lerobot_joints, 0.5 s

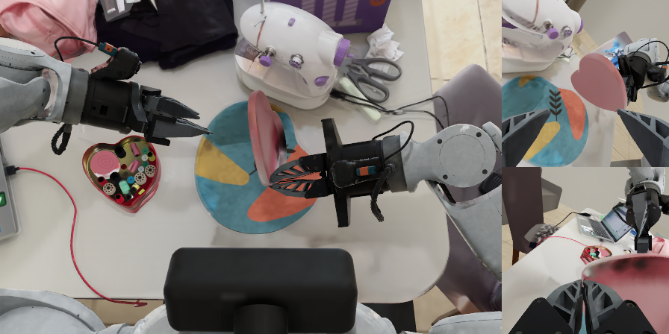R joints -91 -47 76 -121 16 -3 66, 280 -9 130, -3 94 -33, 91 16 38, 2. L joints 134 40 -99 -105 -114 8 -52, 356 110 164, 1 -89 -46, -69 -34 64, 78. Camera -7 -17 886, 38 6 -92, 3 -100 -5
{"right_j1.pos": -91.0, "right_j2.pos": -47.1, "right_j3.pos": 76.0, "right_j4.pos": -121.3, "right_j5.pos": 15.5, "right_j6.pos": -2.7, "right_j7.pos": 66.2, "right_grip.pos": 2, "left_j1.pos": 133.6, "left_j2.pos": 40.1, "left_j3.pos": -99.5, "left_j4.pos": -105.2, "left_j5.pos": -114.5, "left_j6.pos": 7.7, "left_j7.pos": -52.0, "left_grip.pos": 99}

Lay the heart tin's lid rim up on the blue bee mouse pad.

{"right_j1.pos": -75.6, "right_j2.pos": -46.1, "right_j3.pos": 63.6, "right_j4.pos": -126.5, "right_j5.pos": 1.2, "right_j6.pos": 16.0, "right_j7.pos": 72.3, "right_grip.pos": 0, "left_j1.pos": 120.6, "left_j2.pos": 46.5, "left_j3.pos": -90.1, "left_j4.pos": -111.0, "left_j5.pos": -110.0, "left_j6.pos": 16.8, "left_j7.pos": -41.9, "left_grip.pos": 100}
